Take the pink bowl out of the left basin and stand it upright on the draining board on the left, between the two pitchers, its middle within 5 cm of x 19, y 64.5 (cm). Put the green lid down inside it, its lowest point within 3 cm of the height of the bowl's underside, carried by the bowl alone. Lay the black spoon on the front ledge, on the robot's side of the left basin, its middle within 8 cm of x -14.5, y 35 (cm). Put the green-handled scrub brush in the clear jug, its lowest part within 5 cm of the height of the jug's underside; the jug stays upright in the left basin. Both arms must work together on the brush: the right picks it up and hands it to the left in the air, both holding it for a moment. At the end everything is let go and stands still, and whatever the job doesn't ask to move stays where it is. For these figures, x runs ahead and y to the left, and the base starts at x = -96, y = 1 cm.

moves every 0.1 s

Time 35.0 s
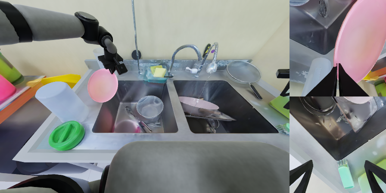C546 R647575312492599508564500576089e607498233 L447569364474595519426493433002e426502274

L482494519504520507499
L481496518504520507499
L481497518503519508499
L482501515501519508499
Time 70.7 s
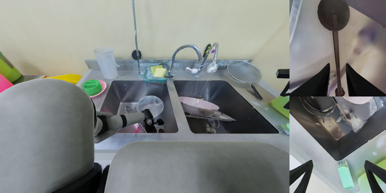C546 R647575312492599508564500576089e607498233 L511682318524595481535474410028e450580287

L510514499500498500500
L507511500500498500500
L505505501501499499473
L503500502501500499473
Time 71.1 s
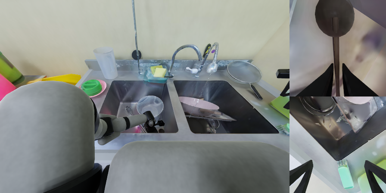C546 R647575312492599508564500576089e607498233 L513686318524595481538473412012e453583287

L502499501501501499486
L502499501501501499492
L501499501501501499492
L502499501501501499492
L500490502
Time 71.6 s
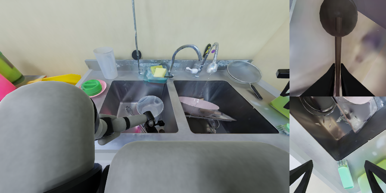C546 R647575312492599508564500576089e607498233 L513686318524595481538473412010e453583287

L499481503
L499469505
L495464507
L493461507
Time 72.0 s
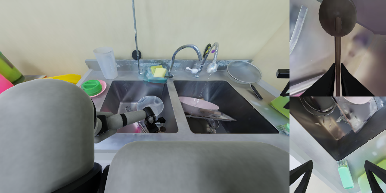C546 R647575312492599508564500576089e607498233 L514675319526595482537473411010e447579288

L489462505
L483459505
L479457505
L478458504
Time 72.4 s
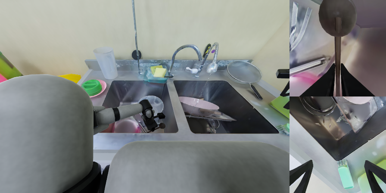C546 R647575312492599508564500576089e607498233 L509659319526595481536472411010e439572288

L478461505
L485477504
L492491504
L497498501
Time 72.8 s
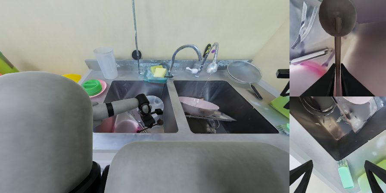C546 R647575312492599508564500576089e607498233 L505651320526595482537474411010e434566288

L498499500
L498499500
L498499500
L498498500
L498498500
L497499500
L497499501
L497499501
L498499500
L498499500
L486487499500504503492
L475475497499507506492
L462461498498511508492
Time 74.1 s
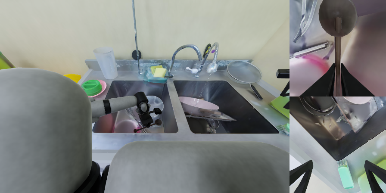C546 R647575312492599508564500576089e607498233 L500646319520596479533474409010e432560289

L457455498498512509492
L453452499499513510492
L453451500499513510492
L454451499498513510492
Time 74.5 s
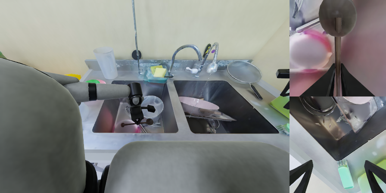C546 R647575312492599508564500576089e607498233 L482629316502596473520473406010e427536289

L455451500499513509492
L456450498499514509492
L455450496498514509492
L465454483499511502492
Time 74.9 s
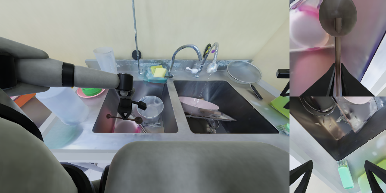C546 R647575312492599508564500576089e607498233 L466612314487595471505472404010e424515279

L474457471500508496492
L490473460499503491492
L502487463500498488492
L510494465501497487492
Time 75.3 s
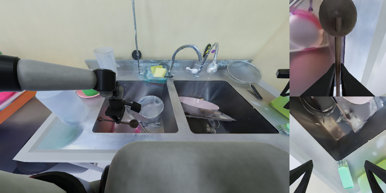C546 R647575312492599508564500576089e607498233 L463603301497596472498472404010e418505261

L511502464500497487492
L510506469500497489492
L509507474500497490492
L508504479500498492492
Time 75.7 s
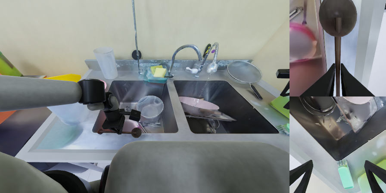C546 R647575312492599508564500576089e607498233 L467605291512596473498473404010e415505251

L504507488500499496492
L502510493e504497503
L502511495e505496507
L502507500
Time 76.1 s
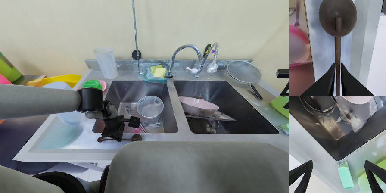C546 R647575312492599508564500576089e607498233 L467610286514595471499471404010e415506251

L503504503
L502505499
L501506498
L502507497
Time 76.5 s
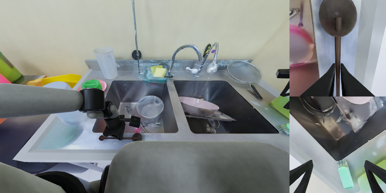C546 R647575312492599508564500576089e607498233 L467611287514595473499473404010e415506252

L502505498
L501502498
Le503495500
Le503494500
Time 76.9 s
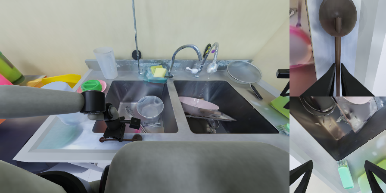C546 R647575312492599508564500576089e607498233 L467613286514595471499471404010e415506253

L501498501
L502498502
L502498501
L502498500
L502498500
L502498501
L502498501
L501498500
hold
L501498500
R507504494499497497494 L501498501501501499520
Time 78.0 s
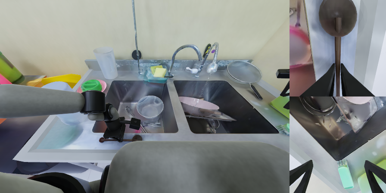C546 R647575312492599507564499577088e607498233 L467613286514595472498472404011e416506253

R515509489497494494494 L501498501501501499520
R524516481495491491485 L500489504501500499517
R529518479495489490489 L498479506
R521513484496493493494 L498482504
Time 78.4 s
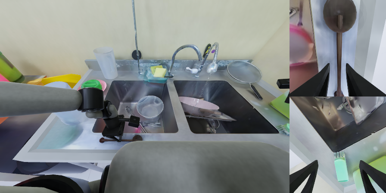C546 R655581306502600501553498585071e607499233 L466610288514595473499473404028e416504251

R521513486496494494500 L500481509501501496509
R524517486497492493500 L500479513501501493509
R527520483496493492500 L498477518502500493505
R525523484496494494500 L495480524503500491517e502493490
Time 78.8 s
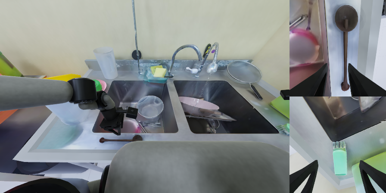C546 R664587300511599497545498589071e608500235 L467603294522594475495476403038e416502247

R525524488496494495500 L498480526503501488516
R524524488496495495500 L496481529504500489510
R519522490497496496500 L499482526503500488517
R517520493498496497500 L497482527502500487517
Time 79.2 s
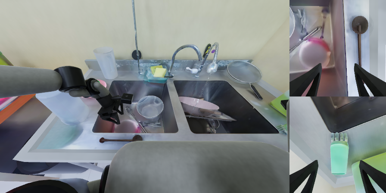C546 R673595296518598494539499592071e610504239 L466595307537591481492483402061e416502246

R516517493498497498500 L496484525502500489510
R509510497 L497484525503501489515
R502504500 L499483525503502487514
R501500502 L497483525503501488509
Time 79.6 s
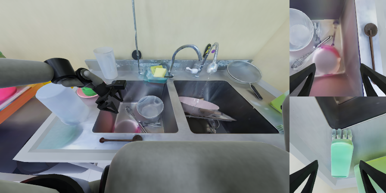C546 R676599294518598492538500592071e611506242 L464588319552585487491491401078e415503249

R501499502 L498486522502501489500
R501499502 L501487519501502490500
R501499501 L500489518501502491500
R501499501 L501491513501502493500
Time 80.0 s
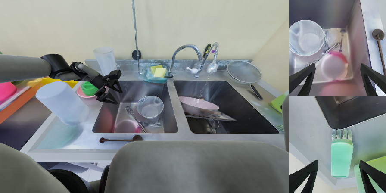C546 R676599294518598492538500592071e611506242 L464583328562578491490496401079e415505253

R501499501 L501495505500502495500
R501499501 L502495504500502496500
R501499501 L501495505500502496500
L501494506501502496500
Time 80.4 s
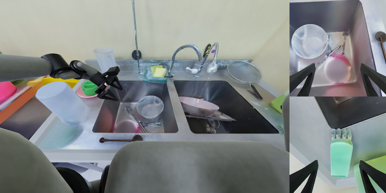C546 R676599294519598492538500593071e611506242 L464582332566574492490498401079e414506255

L501495503500502497500
L501496503500502497500
L501495504500502497500
L501495503500502497500
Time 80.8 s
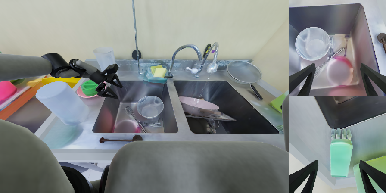C546 R676599294519598492538500593071e611506242 L463580334569572492490499401079e414507257

L501496501
L501498499
L501499497e497502498
L501499497e497502498
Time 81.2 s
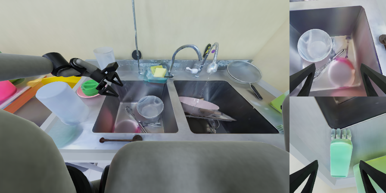C546 R676599294519598492538500593071e611506242 L465579336571570493489501401079e414508258

L501500494
L497501494
L498501494
L499501495
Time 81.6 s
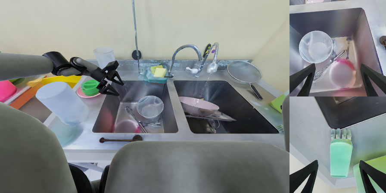C546 R676599294519598492538500593071e611506242 L465578336571570493489501401079e414508258

L499501495
L499500496
L499500496
L499500496
L499500496
L499500496
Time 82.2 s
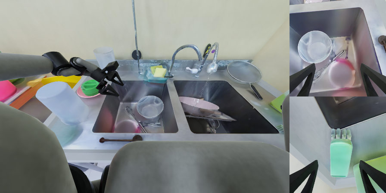C546 R676599294519598492538500593071e611506242 L465578336571570492488501401079e414508258

L499500498
hold
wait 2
R501506503500504500500
R502513506500508500500
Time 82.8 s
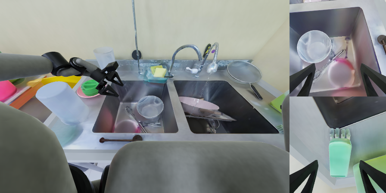C546 R677600295520598492540499592071e612507242 L464578335571570491488500401079e414508258

R502522504500507500500
R500527500500503501500
R501523498
R502517498
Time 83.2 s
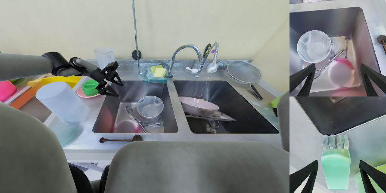C546 R678608296520598492543499590071e613512246 L464578335571570491488500401079e414508258

R500509499500501501460
R499504498499501501460
R499500499500501501460
R499500499500501500460
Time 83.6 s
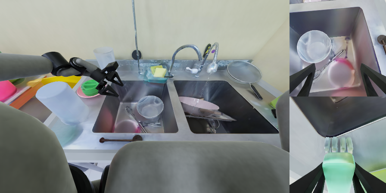C546 R678610295519598491544500590041e614513246 L464578335571570491488500401079e414508258

R499500499500501500460
R498500500500501501460
R499490500
R498481500
R499466500
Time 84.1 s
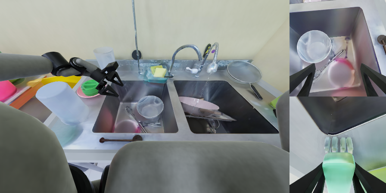C546 R678607294519598490544501590041e613511245 L464578335571570491488500401079e414508258

R499455502
R499450503
R499453500
R497472500
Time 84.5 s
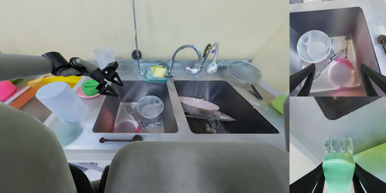C546 R679591295520598491545499590041e611505241 L464578335571570491488500401079e414508258

R497488501
R496498500
R495500501
R495500500
R495500500
R495500500
R495500500
R495499500
R496499500
R495500501
R495500500
R496499500
R496499500
R482493501501498506490 L508492503499500500500
